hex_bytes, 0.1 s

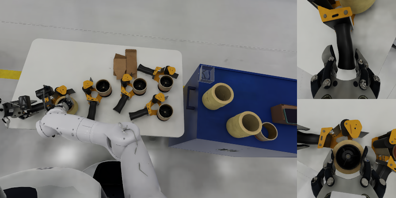R -391 854 277, -26 73 63, 89 -7 45, 81. L -544 897 254, 56 76 34, 23 25 -94, 54. Camera 934, 7 94 34, 100 -8 0

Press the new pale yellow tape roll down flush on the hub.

8008008008018067F6504800800800800800800E3C
